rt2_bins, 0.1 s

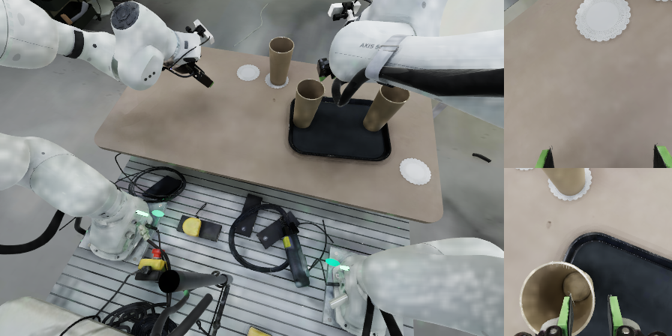R 485 -159 209, 33 27 -90, 53 -85 -6, 35. L 485 251 117, 48 -16 -86, -52 -84 -14, 87. Camera -104 -95 703, 43 13 -89, 26 -97 -2

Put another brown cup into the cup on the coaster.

0 128 128 122 128 128 128 152 128 128 128 128 128 128 1
